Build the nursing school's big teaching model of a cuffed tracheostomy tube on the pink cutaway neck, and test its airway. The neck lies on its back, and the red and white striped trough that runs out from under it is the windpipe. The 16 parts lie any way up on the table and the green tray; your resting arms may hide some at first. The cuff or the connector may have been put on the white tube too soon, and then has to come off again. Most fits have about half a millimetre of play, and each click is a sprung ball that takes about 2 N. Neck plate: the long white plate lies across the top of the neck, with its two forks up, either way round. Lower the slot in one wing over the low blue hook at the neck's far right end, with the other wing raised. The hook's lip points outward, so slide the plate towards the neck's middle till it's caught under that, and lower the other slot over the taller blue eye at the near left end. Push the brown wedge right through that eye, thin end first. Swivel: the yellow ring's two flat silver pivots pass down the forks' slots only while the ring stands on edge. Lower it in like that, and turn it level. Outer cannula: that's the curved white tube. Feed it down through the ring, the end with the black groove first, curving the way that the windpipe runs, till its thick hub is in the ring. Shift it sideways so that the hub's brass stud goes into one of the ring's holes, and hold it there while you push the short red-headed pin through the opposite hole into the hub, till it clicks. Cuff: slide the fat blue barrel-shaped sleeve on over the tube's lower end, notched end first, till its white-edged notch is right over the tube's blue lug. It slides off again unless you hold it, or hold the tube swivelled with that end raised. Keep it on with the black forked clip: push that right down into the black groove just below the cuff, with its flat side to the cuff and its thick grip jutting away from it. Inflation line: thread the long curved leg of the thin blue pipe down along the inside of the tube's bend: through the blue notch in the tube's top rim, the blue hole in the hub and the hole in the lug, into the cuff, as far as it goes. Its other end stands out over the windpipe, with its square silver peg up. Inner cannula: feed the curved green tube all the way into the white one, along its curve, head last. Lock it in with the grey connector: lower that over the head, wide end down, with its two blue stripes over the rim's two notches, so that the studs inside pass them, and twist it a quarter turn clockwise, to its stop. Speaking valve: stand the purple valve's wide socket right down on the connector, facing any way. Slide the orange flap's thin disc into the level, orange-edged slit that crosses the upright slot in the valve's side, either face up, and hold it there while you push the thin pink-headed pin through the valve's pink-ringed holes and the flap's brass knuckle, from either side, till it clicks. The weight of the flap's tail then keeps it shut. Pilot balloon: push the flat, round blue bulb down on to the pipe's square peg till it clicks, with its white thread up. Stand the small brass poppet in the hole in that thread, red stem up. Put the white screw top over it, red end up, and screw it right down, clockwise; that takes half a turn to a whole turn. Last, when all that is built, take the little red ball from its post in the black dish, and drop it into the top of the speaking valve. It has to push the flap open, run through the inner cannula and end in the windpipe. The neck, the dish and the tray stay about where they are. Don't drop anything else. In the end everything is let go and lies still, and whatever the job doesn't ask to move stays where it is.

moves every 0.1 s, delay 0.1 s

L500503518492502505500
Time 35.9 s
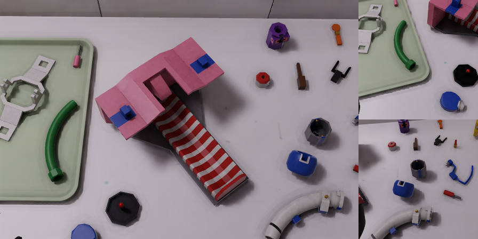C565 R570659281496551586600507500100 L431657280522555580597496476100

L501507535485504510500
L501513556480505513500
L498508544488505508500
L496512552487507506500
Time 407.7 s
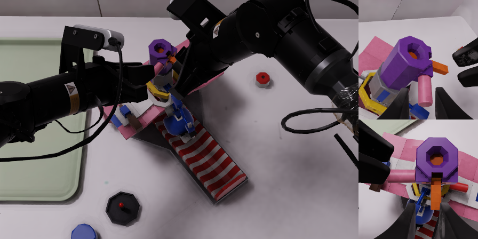C565 R499656346455585528556503583018 L482657343568543559572450453020

R503496502 L499497497
R502497502 L499498498
R502499501
hold
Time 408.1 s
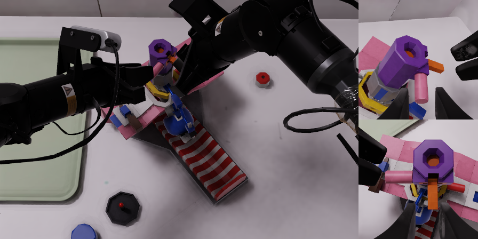C565 R500655346455584529557502582018 L482656342569542559572449452020

hold
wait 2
R516497494503493504500 L497505491507501508500
R531493487506486507500 L493511482514503515500
R546487482515482512500 L486518477521505526500
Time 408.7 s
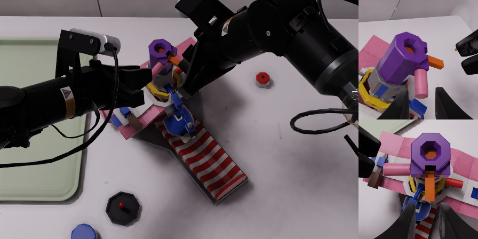C565 R504654345453584528554503584018 L481657340568543560573453450020

R552483479522481515500 L482522476524505533500
R545485482524485513500 L481528478521507542522
R536488486524490511500 L481534478517508550522
R519493493516495506500 L482536481510508544529
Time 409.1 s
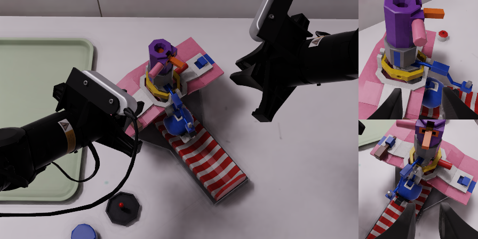C565 R522650338436569533538492592018 L476665332556551566578496437036

R507497498508498503500 L483531484504509534519
R501499502503500502500 L482537480498513534509
R499501501 L475541475494517539500
R499502501 L468545471492520545500
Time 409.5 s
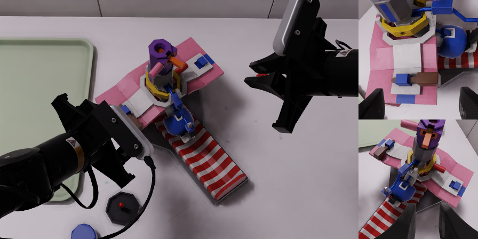C565 R525648337432563537535484592018 L469675326539566564563531429059

R499502501 L463543469489523546500
R499501501 L462539467487525545500
L468536462484529541500
L475534459482532538500
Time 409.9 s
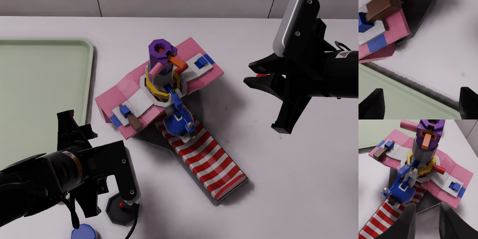C565 R525649337432562538536484592018 L458686317516586549522546414059

L484535453480536533500
L490537449478538529500
L495538448478538524500
L497536449479536520500
